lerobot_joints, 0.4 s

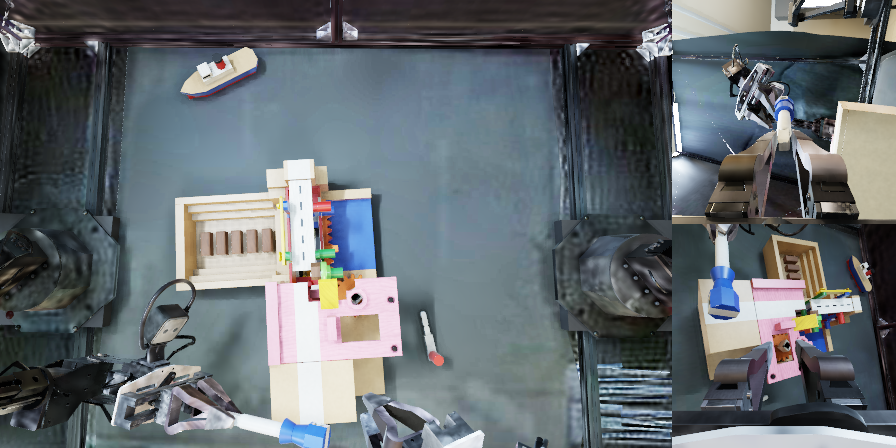R joints 37 9 -8 -41 84 -140, -148 -43 275, 47 45 -76, 88 -12 47, 21. L joints -47 19 62 140 100 94, -177 127 193, -12 -95 30, -6 -29 -95, 11. Camera 0 1 699, 12 0 -99, 1 -100 0
{"right_j1.pos": 36.7, "right_j2.pos": 9.2, "right_j3.pos": -7.9, "right_j4.pos": -41.0, "right_j5.pos": 83.7, "right_j6.pos": -139.5, "right_grip.pos": 35, "left_j1.pos": -47.4, "left_j2.pos": 18.9, "left_j3.pos": 62.4, "left_j4.pos": 140.1, "left_j5.pos": 100.2, "left_j6.pos": 94.2, "left_grip.pos": 18}

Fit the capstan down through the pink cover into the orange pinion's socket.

{"right_j1.pos": 41.3, "right_j2.pos": 12.2, "right_j3.pos": -5.7, "right_j4.pos": -50.0, "right_j5.pos": 78.7, "right_j6.pos": -142.3, "right_grip.pos": 35, "left_j1.pos": -47.2, "left_j2.pos": 19.5, "left_j3.pos": 63.1, "left_j4.pos": 139.5, "left_j5.pos": 100.4, "left_j6.pos": 93.8, "left_grip.pos": 0}
